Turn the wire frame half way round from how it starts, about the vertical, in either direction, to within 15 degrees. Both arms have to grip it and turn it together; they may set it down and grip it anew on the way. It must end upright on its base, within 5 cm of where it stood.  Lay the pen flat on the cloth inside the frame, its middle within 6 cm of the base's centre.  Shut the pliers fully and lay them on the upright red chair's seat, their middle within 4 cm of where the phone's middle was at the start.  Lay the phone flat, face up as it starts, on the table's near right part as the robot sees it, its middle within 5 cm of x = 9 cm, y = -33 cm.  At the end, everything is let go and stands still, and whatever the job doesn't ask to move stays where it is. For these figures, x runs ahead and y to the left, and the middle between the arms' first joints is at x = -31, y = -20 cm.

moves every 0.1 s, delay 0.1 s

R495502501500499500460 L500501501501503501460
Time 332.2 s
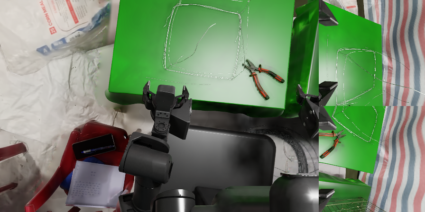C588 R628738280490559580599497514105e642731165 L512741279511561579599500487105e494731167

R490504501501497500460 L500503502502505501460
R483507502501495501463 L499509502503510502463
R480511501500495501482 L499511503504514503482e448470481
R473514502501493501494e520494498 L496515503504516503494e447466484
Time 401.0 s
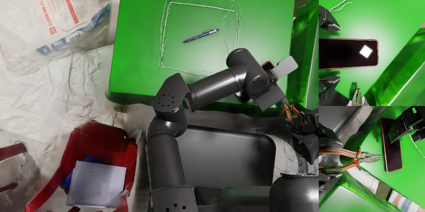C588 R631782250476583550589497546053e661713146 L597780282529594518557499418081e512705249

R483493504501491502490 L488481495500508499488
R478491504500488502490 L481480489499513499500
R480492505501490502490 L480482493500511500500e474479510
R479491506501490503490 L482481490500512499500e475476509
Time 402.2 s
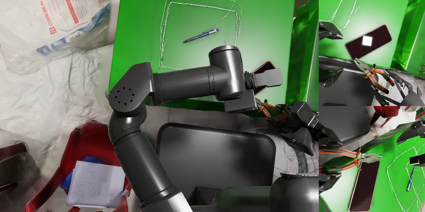C588 R607772254448579532558505581053e675714167 L576758271537593498510493401060e486684255

R475489507500486503490 L486491490500515500500
R482491506501490502490 L491494492499512500500
R485493505501492502490 L492495494499510500500
R486495503500493502490 L493495495500508500500
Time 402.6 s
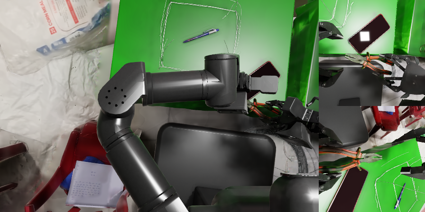C588 R598769255440577522543507590053e677715177 L572754267537592489490492401060e480675254

R488495504500494501490 L493496495500507500500
R490496503500495501490 L495497495500506500500
R493496503500496501490 L496498497500504500500
R495498502500497500490 L497499498499503500500
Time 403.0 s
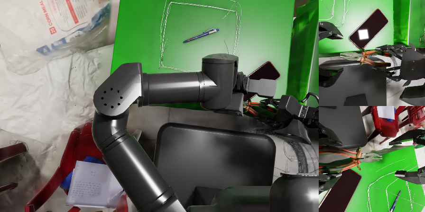C588 R593767256437576517536509593053e677716183 L570753266537592486481492402060e478672254

R495498502500497500490 L497499498500503500500
R494498501500497501490 L497499499500503500500
R495497502500497501490 L497498497499504501500
R495497502500497500490 L497498498500503501500
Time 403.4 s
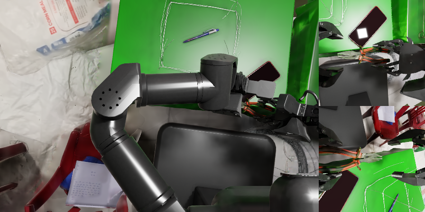C588 R592766257436576514532509594053e677716185 L569752265536592483476492403060e477670254

R497498502
hold
hold
hold
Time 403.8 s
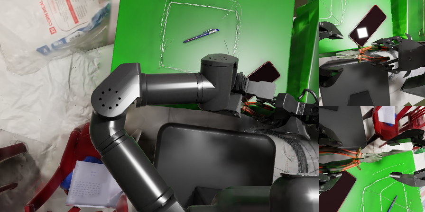C588 R590766257436576513530509595053e677716187 L568751264535592483474492404060e477670254

L502507499
L505512498
L507517495
L507516496
L506514496
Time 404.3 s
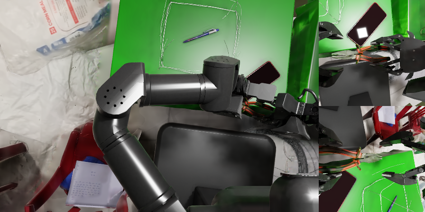C588 R591766257436576513530509595053e677716187 L570756263535592483474492404060e479672254

L505511498
L504509498
L503508499
L502508499
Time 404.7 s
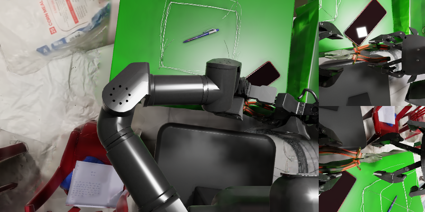C588 R591766257436576513530509595053e677716187 L572760262535592483474492404060e481675255

L502507499
L502505499
L502505499
L502506499
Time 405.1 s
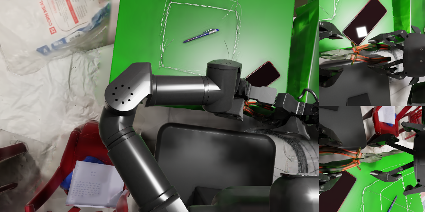C588 R591766257436576513530509595053e677716187 L573762262535592483474492404060e482676255

L502505499
L501503500500500500460
L500501501500500500460
L500501500500500500460
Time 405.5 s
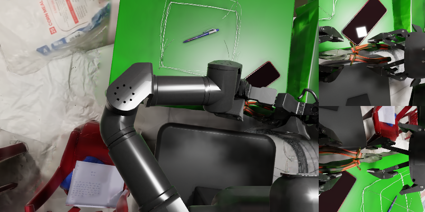C588 R591766257436576513530509595053e677716187 L574763262535592483474492404039e483677255

L500501500500500500470
L500501501500500500477
L500501501500500500477
L500501501500500500477
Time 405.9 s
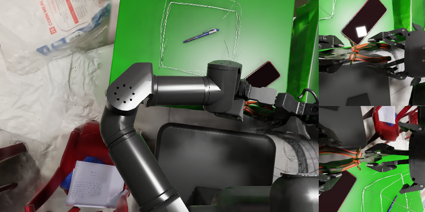C588 R591766257436576513530509595053e677716187 L574763261535592482474492404024e483677255

hold
L500500501
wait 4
R499500499500500501532
R499500499500500501532
R501500500500500500527
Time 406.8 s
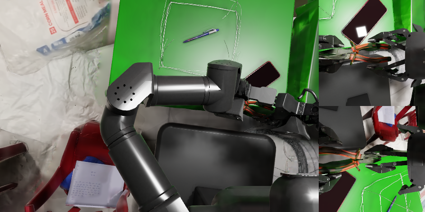C588 R590765257435575513530509595065e677716187 L573763262535592483474492404024e483677255

R503501502500501499510 L501499498
R505498502 L496497499
R506495501 L491496501499500500490
R512492499499500498500 L481493505497501500490
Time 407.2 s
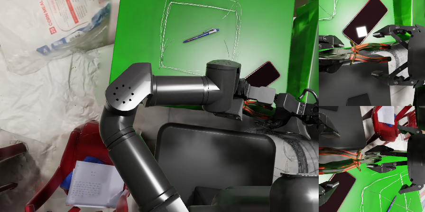C588 R591765257435575513530509595084e677716187 L572763262535592482474491404024e481676255

R516490498497499496500 L474491507497501500490
R517491502495499493500 L473496506498496499490
R516494506494498492500 L478500501498493498490
R511496506495498494500 L484507495498488496490
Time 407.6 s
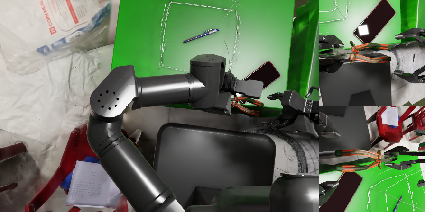C588 R597762256440580507529513595084e680714191 L562761265537591480477488403024e473674250

R508499505497499495500 L489512492498483494490
R503500502498499497500 L490513490498482493490
L491512491498483493490
L491512490499483493490e478519470
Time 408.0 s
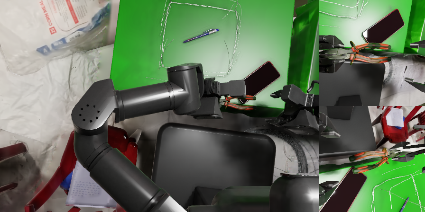C588 R599761257445583503528516595084e680712197 L557766263547587489500487401024e463679241

L491513490500482493490e479519468
R501501500 L492513489500482493490
L492512490500482494490
L491512491500482494490
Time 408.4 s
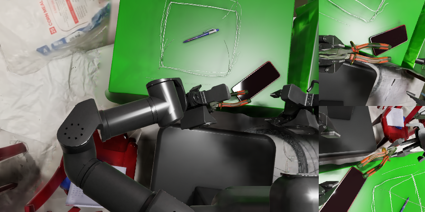C588 R599761257445583502528516595084e680712197 L552772260556583504525487404024e455685229

L491512491501483493490
L490513490502483494490
L490514488502482494490
L490515487502482494490
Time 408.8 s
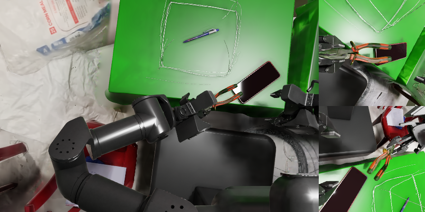C588 R599761257445584502528516594084e680712198 L548777258560577522549487414024e449687218

L489515488502483495490
L488514489501483495490
L486513490501482496490
L482510490500482498490
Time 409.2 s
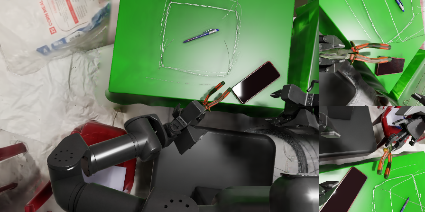C588 R599761257445584502528516594084e680712198 L543782255557571541569486429024e446689209

L479506489499482499490e496502480
L478502491498481499490e495500481
L479499492497481499490
L479498494498481499490
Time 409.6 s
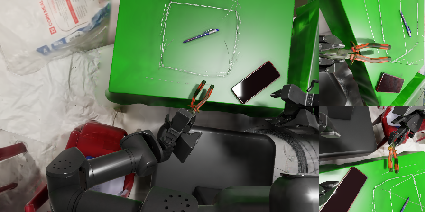C588 R599761257445584502528516594084e680712198 L534785252544572554586484451024e445690202

L479499494498482499490
L479500491497482499490
L478500491497481499490
L479500491498481498490
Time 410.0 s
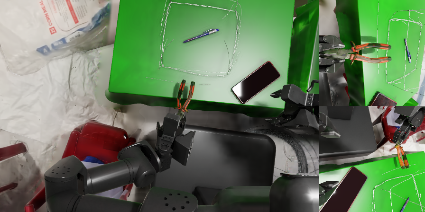C588 R599761257445584502528516594084e680712198 L524784250528573562596483477024e444689198

L478500491498482498490
L477501491497482499490
L477500492498481499490
L479499492498481498490
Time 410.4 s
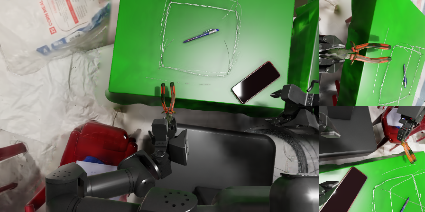C588 R599761257445584502528516594084e680712198 L514784248511575566598481505024e444690195

L479501491498482497490
L479500492498482498490
Re504496501 L478501492498481498490
Re504496501 L478500493499481497490
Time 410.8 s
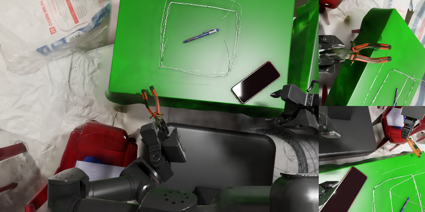C588 R599761257445584502529516594084e680712198 L504784245495577564592479533024e444691193

L477500494499481498490e502505490
L474506491499482499490e503507490
L472511490500483498490
L471518487499486499490
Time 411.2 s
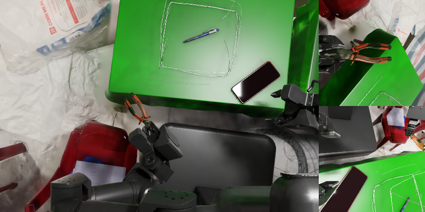C588 R599761258445584502529516594084e681711198 L494786242480578559579477557024e445694190

L473520488499489500490
L474521488500490501490
L474521488500491500490
L474522487500491500490
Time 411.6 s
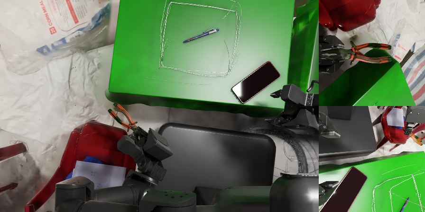C588 R599761257445584502529516594084e681711198 L482795236471579554568478570024e447697188

L473521488500490501490
L484514493500494500490
L483513494500494500490
L478518491500492500490
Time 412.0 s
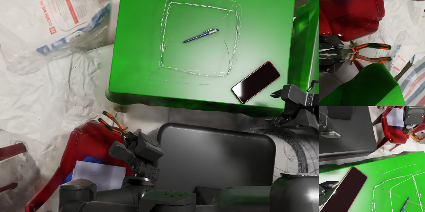C588 R599761257445584502529516594084e681711198 L474802232465579550560478577024e448700186

L473521488500491501490
L482513493500494501490e503504490
L482513494500494500490e503504489
L477518490500492500490
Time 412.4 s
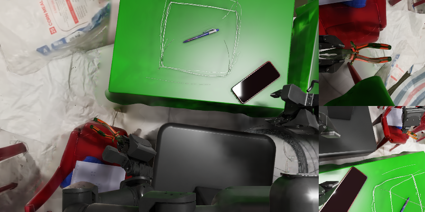C588 R599761257445584502529516594084e681711198 L465810228460580545551479583024e450702184

L472521487500490501490
L482513493500494500490
L482513494500494500490
L477518492500492500490
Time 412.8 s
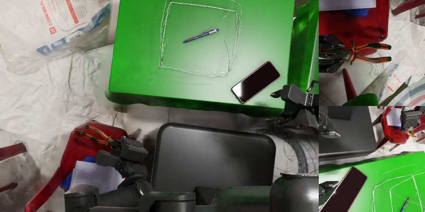C588 R599761257445584502529516594084e681711198 L457817223456580540541479589024e452705181

L472522488499491501490
L482512494500495501490
L485515496498494501490
L485522496496492501490
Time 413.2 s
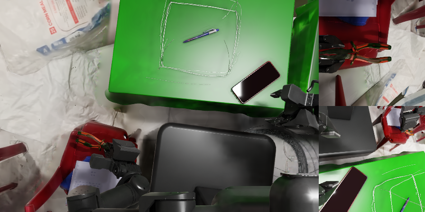C588 R599761257445584502529516594084e681711198 L449825219452581533532481593024e454707180

Re504496501 L486518498497494502490
Re504496501 L489515502497496502490
L492516502495496501490
L494515503496496501490
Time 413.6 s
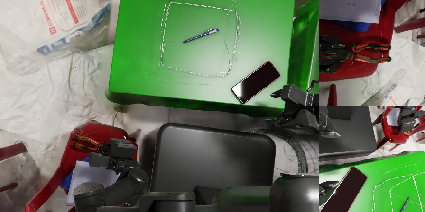C588 R599761258445584502529516594084e682711199 L445833217449582524524488596024e458712181

L494511502497498502490e509509500
L496509500497498501490e508508499
L495507500498498501490
L495505501498498501490
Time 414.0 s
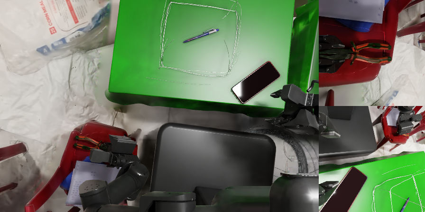C588 R599761257445584502529516594084e682710199 L444838217447583518521493597024e462716182

L497505502
L497505502498499501490
L497504501
L497503502
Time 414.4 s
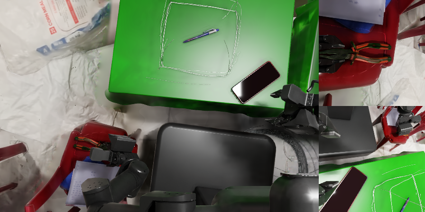C588 R599761257445584502529516594084e682710199 L444840217446583514519496598024e463718183

L497503501499499501490
L499502501
L499501502
hold
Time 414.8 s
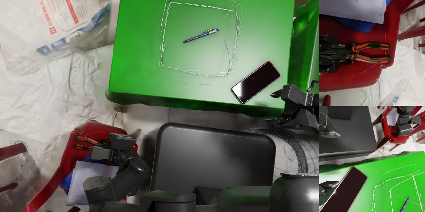C588 R599761257445584502529516594084e682710199 L443841218445583513518497598024e464719184

hold
hold
hold
L499499501500500500527
L500499500500500500527
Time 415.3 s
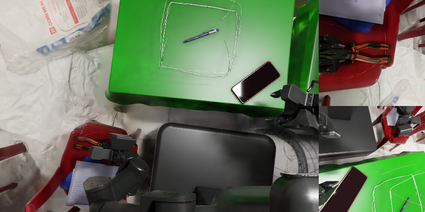C588 R599761257445584502529516594084e682710199 L443841218445583512518497598025e464719184

L500499500500500500522
L502500500500500499507
L502496499
L502492499
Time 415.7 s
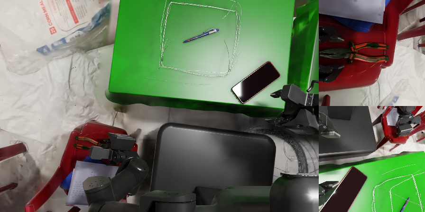C588 R599761257445584502529516594084e682710199 L443841218445583513518497598049e464718184

L504483498
L508475497
L510467497
L513463496
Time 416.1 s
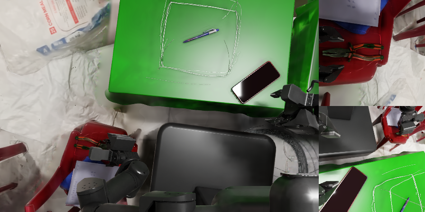C588 R599761257445584502529516594084e682710199 L444832218445582513518497598049e459713183

L513459496
L515457496
L514458496
L513460496e486477495
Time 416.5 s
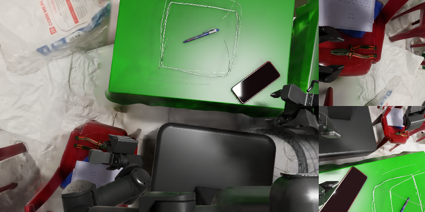C588 R599761257445584502529516594084e682710199 L448815217445582513518497598049e451703183

L510471496e491484494
L506481498
L503491499
L502497500
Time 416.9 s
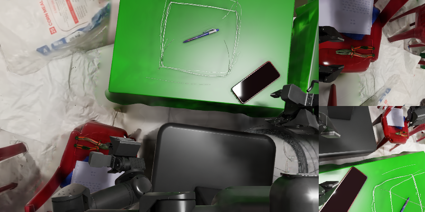C588 R599761257445584502529516594084e682710199 L451804216445583513518497598049e447697182

hold
hold
hold
hold
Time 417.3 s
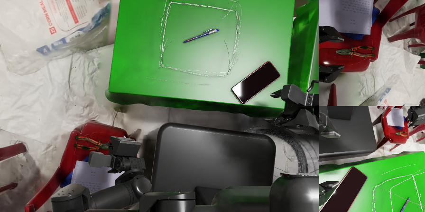C588 R599761257445584502529516594084e682710199 L451804216445583513518497598049e447696182

hold
hold
hold
hold
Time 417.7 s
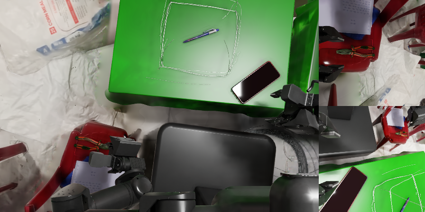C588 R599761257445584502529516594084e682710199 L451803216446583513518497598049e447696182

hold
hold
hold
hold
